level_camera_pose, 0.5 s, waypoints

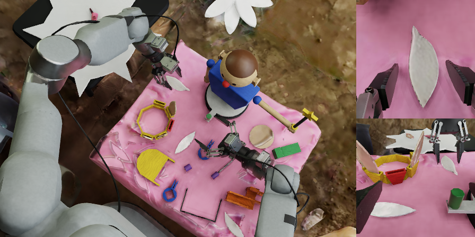R 86 1191 288, -74 26 62, 64 0 77, 100. L -11 1265 475, 41 86 -29, -58 0 -82, 57. Camera 1275, 0 97 26, 100 0 0
R521798322426526562564500577100 L497816369541586471442500418057

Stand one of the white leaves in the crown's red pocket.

R522798322 L497816369541586471442500418002
